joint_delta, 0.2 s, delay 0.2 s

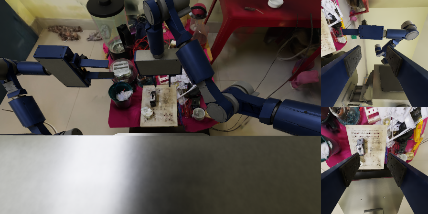R joints -45 125 70 -64 -15 119 33, 456 -6 223, 5 -9 -99, -2 -100 9, 53. L joints -105 -95 71 -113 -92 111 -37, 416 177 358, -1 -100 -3, -1 -3 100, 50. Torso joints 112. Base. Head 0 66. Camera 120 0 723, 41 1 -91, 0 -100 0

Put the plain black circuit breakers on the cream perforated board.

R479476503473514499492501 B500500500
